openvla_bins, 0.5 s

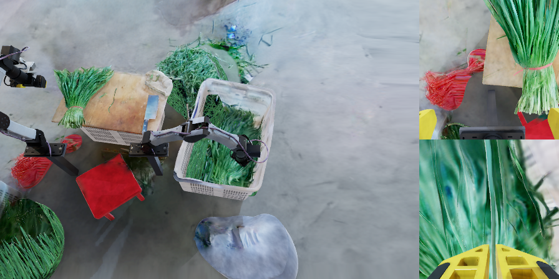R 181 126 1516, 14 39 91, 70 61 -37, 5. L -887 -271 1350, 0 23 97, 100 1 0, 93. Camera 1333, 0 -46 -89

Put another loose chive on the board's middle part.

85 89 122 134 118 111 3 128 128 128 128 128 128 255
